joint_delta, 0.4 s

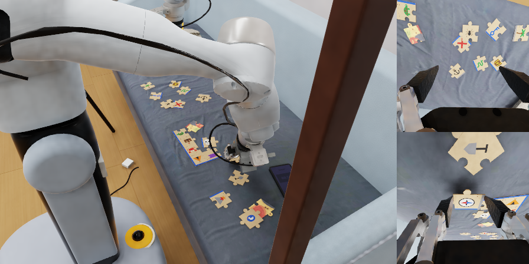R joints 11 75 -105 57 -108 6 20, 506 2 37, 10 47 -88, -98 18 -1, 52. L joints -46 -52 138 -75 27 -35 7, 464 435 181, 0 0 -100, -19 98 0, 97. Camera 81 -682 823, 30 70 -64, 92 -40 -1

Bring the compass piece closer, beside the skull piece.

R491499518495492508502489
